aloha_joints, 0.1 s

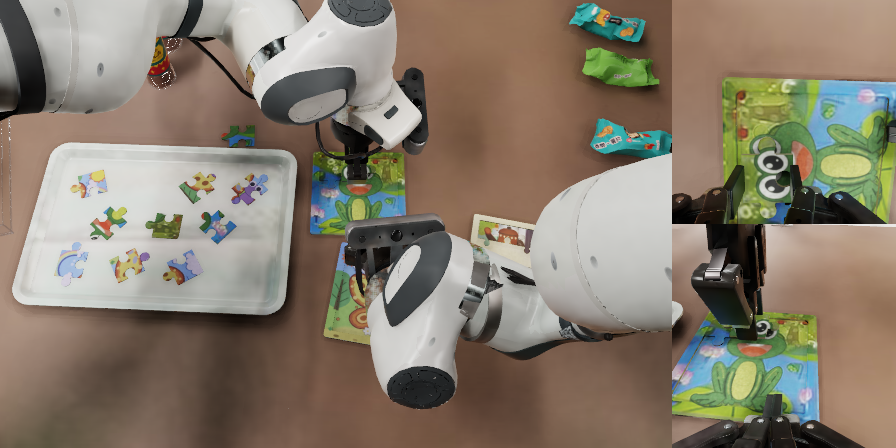R joints 64 33 -3 -124 -104 139 149, 393 -57 19, 78 9 -62, 11 -99 0, 0. L joints -26 56 -31 -78 32 126 24, 499 -12 24, 0 0 -100, -100 -6 0, 39. Camera 8 -14 861, 42 3 -91, 4 -100 -1
[-0.449, 0.978, -0.536, -1.358, 0.562, 2.191, 0.411, 0.45, 1.115, 0.567, -0.060, -2.165, -1.817, 2.432, 2.600, 0.00]

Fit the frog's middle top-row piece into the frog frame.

[-0.453, 1.009, -0.542, -1.312, 0.558, 2.173, 0.454, 0.00, 1.105, 0.603, -0.057, -2.145, -1.813, 2.456, 2.600, 0.00]
